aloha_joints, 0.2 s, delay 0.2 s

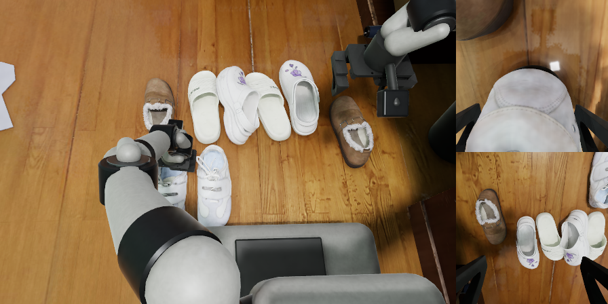R joints -69 56 -53 -103 -4 -56 -90, 395 -138 447, -3 4 -100, -1 100 4, 89. L joints -46 24 -86 -44 94 33 13, 406 272 36, 9 9 -99, -8 -99 -9, 88. Camera 50 128 988, 38 -2 -92, -3 -100 1
[-0.800, 0.424, -1.500, -0.760, 1.649, 0.579, 0.225, 0.98, -1.206, 0.985, -0.929, -1.793, -0.075, -0.974, -1.578, 0.99]

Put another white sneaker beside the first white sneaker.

[-0.807, 0.432, -1.514, -0.777, 1.665, 0.558, 0.231, 1.00, -1.206, 0.985, -0.929, -1.793, -0.075, -0.974, -1.578, 0.99]
